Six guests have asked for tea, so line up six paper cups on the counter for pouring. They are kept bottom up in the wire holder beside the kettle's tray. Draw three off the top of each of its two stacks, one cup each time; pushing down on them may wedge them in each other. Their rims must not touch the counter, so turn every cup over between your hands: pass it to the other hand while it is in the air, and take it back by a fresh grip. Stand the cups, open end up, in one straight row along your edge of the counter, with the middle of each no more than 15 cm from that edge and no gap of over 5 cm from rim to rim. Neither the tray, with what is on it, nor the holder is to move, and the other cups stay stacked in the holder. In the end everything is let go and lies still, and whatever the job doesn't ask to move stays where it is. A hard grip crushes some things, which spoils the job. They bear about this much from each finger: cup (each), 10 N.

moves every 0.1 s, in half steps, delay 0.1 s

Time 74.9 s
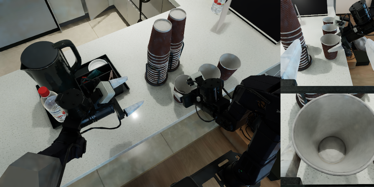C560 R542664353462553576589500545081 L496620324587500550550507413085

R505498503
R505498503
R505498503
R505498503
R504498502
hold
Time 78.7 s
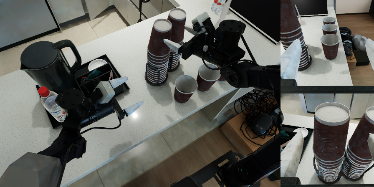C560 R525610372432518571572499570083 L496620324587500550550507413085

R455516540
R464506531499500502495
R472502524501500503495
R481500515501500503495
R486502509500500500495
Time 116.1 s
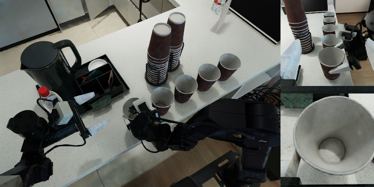C560 R493660325457553573586500551082 L472620310587500550550507414085

R500516500
R500514500
R500508500
R502506501
R500504500
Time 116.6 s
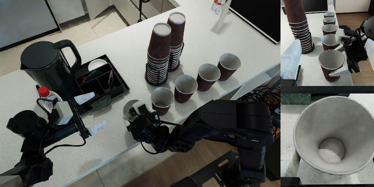C560 R493663325458554573587500550082 L472620310587500550550507414085

hold
hold
hold
hold
R502500501501500498517
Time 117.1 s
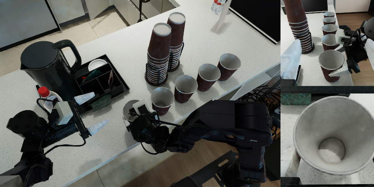C560 R493663325458553573587500550082 L472620310587500550550507414085

R502498501501500498517
R506488492502500501511
R511480483
R518464466
R524452458
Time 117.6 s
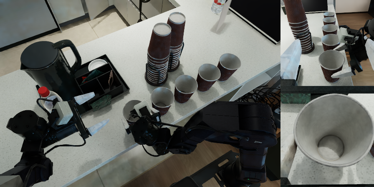C560 R495661322459553574587499549098 L472620310587500550550507414085

R535432484504496505495
R547420518510492507495
R555420555512492511495
R554426573515492515495
R555430585515494515495
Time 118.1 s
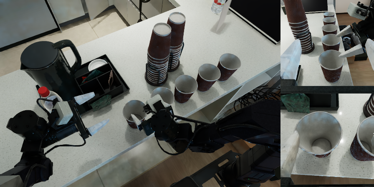C560 R504646324451546574583499556092 L472620310587500550550507414085

R555432585513494514495
R555428585515494515495
R555428585516494513495
R557428586516494513500
R556424588516496513500
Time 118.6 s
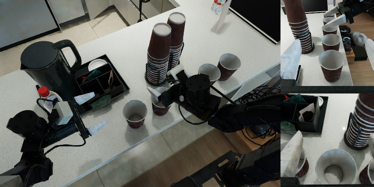C560 R516631345438532572576501565084 L472620310587500550550507414085

R558424589515498510500
R556426588515496510500
R549434575513496509500
R543446565511498506500
R531464545507498504500
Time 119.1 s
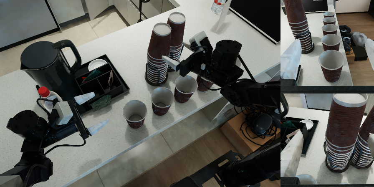C560 R527616362432520571572501569084 L472620310587500550550507414085

R521472533507500504500
R511486517
R505492507
R504492502
R502492501
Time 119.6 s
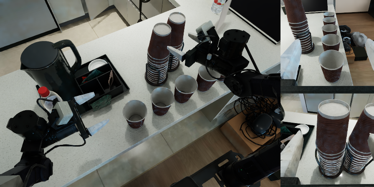C560 R529613366432518571572501569084 L472620310587500550550507414085

R502492501
R502492501
R502494501
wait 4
R490504511
R479508523
R461516541
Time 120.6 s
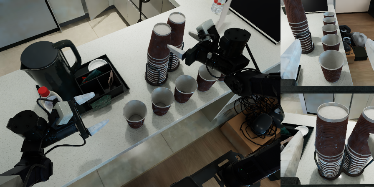C560 R529612369432516571572499569084 L472620310587500550550507414085

R449522550496500498500
R448522547
R455518542
R465516532498500499495
R471512525498500499495
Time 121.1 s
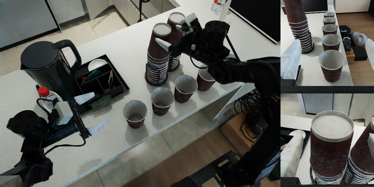C560 R520616378432517571572499569083 L472620310587500550550507414085

R481510515498500499495
R486508509500500500495
R491506504500500500495
R493504501497500501495
R496502500497500501495
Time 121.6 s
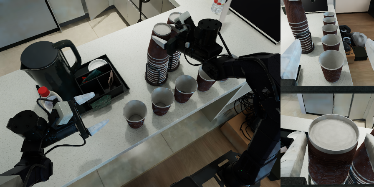C560 R517617382432518571572499569073 L472620310587500550550507414085

R496502498500500500495
R496504498500500500495
R496504498498500499495
R498504499498500499495
hold
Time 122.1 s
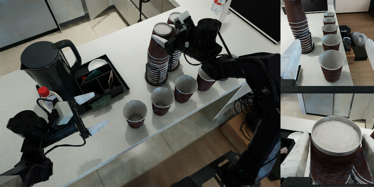C560 R516617381432518571572499569066 L472620310587500550550507414085

hold
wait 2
R500490500
R499476502
R500444500
R500412500
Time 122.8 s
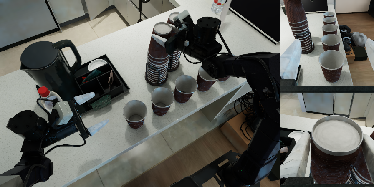C560 R516616382432521571572500569065 L472620310587500550550507414085

R502382501505500503500
R502370501507500504500
R503392499505500503500
R503416499
R503456499
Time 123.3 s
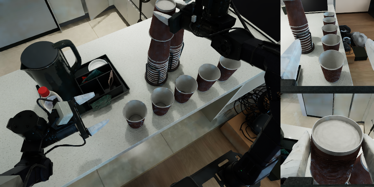C560 R516593382432519571572499569065 L472620310587500550550507414085

R502480501
hold
hold
hold
hold
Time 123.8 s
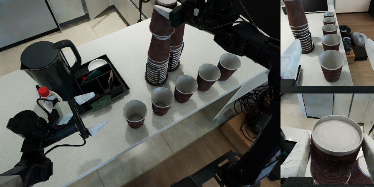C560 R516589382432518571572499569065 L472620310587500550550507414085

R492498489500496500500 L500502500521500511500
R487498477500490500500 L500500500543500525500
R473498457500482500500 L499502502569500540500
R465496441500478500500 L499502502589500551500
R459498431500474500500 L499502502582500547500
R458500429500472500500 L499504502569500540500
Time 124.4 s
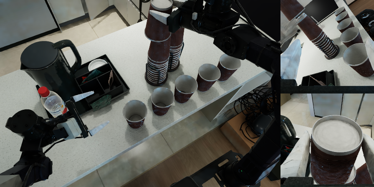C560 R510588373423518561562500578065 L472620310587499550535572440085

R463500433500474500500 L499502502560500536500
R463508433495476497500 L499502502561500534500
R461514432490476497500 L499502502565500536500
R461518432488476496500 L498502504562500537500
R463528436485480494500 L499500502566500539500
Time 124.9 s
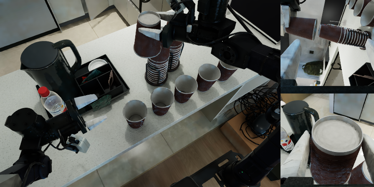C560 R502590359413521545547502588065 L472620310587499549508599487085

R465536437481482493500 L499500502570500539500
R471534444481484493500 L499498502559500533500
R471534444480484492500 L499498502561500534500
R467536442478484491500 L500500500571500541500
R469534448481486493500 L500500500561500534500
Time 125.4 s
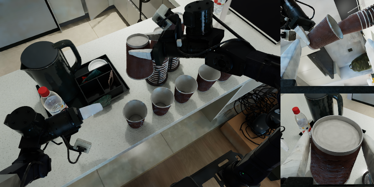C560 R494599344410534527534515593065 L472621310587500549471580552085

R469534448481486493500 L500498500545500526500
R469538443480484492500 L500498500540500523500
R471538447480484492500 L500498500531500518500
R468536449481486493500 L502498501514500507500
R462536447480486492500
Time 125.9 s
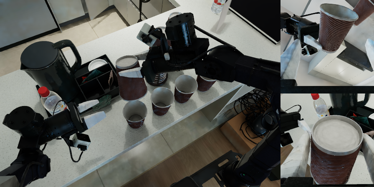C560 R487606333410542513526527593065 L472621310587500549459555572085

R460536443481486493500
R451526447487490495500
R446516452493492496500
R446508456495494497500
R463506472
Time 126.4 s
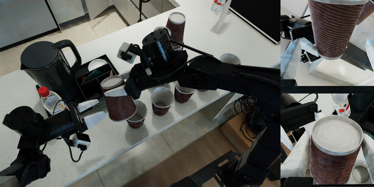C560 R475613320412548500520537591065 L472621310587500549459555573085

R469502477 L500500500500500500495
R471500483 L500500500500500500495
R469498482
R475498487
R481498488
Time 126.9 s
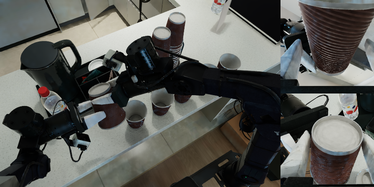C560 R469613316412548499520538591065 L472621310587500549459555573082

R483498489
R485498490
R484498492
R484498492
R489498492
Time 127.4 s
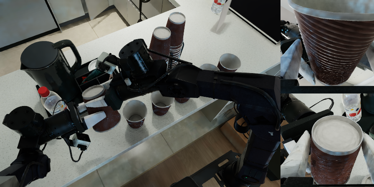C560 R466613314412548499520537591065 L472621310587500549459555573082

R494500495
hold
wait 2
L500500500500500500495
L500500500500500500495
L500500500500500500495
